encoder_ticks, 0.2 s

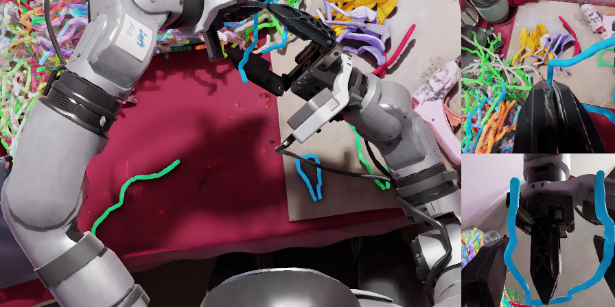R joints -29 -6 9 11 -17 -42 17, 324 20 248, 50 74 46, 38 -66 65, 68. L joints -111 48 -90 26 -65 34 -53, 366 14 214, 15 -64 -75, -98 -18 -4, 3. Camera 130 -20 940, 11 11 -99, -10 -99 -12
1721,1974,2153,2171,1854,1572,2244,68,783,2591,1025,2345,1309,2431,1444,3

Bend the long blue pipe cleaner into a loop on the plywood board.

1721,1974,2153,2171,1854,1572,2244,48,783,2591,1025,2345,1309,2431,1444,0
